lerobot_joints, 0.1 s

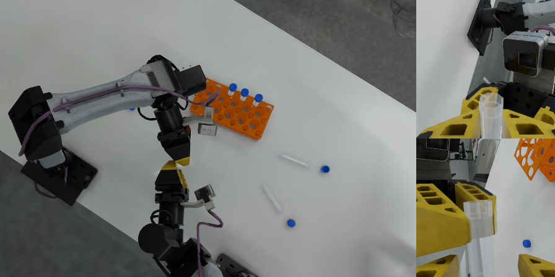R joints 82 77 32 23 48 98, 168 18 179, 82 51 -24, -13 -25 -96, 43. L joints -32 111 87 -79 67 19, 199 7 189, -56 -73 -39, -30 -25 92, 14. Camera 211 -50 971, 8 5 -100, 55 -84 0
{"right_j1.pos": 82.5, "right_j2.pos": 77.2, "right_j3.pos": 32.3, "right_j4.pos": 23.2, "right_j5.pos": 48.4, "right_j6.pos": 98.1, "right_grip.pos": 46, "left_j1.pos": -32.3, "left_j2.pos": 110.5, "left_j3.pos": 87.3, "left_j4.pos": -79.2, "left_j5.pos": 66.6, "left_j6.pos": 18.6, "left_grip.pos": 15}

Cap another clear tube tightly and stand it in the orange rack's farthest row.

{"right_j1.pos": 82.6, "right_j2.pos": 77.2, "right_j3.pos": 33.3, "right_j4.pos": 22.9, "right_j5.pos": 47.3, "right_j6.pos": 97.5, "right_grip.pos": 47, "left_j1.pos": -32.3, "left_j2.pos": 110.5, "left_j3.pos": 87.3, "left_j4.pos": -79.2, "left_j5.pos": 66.6, "left_j6.pos": 18.6, "left_grip.pos": 0}
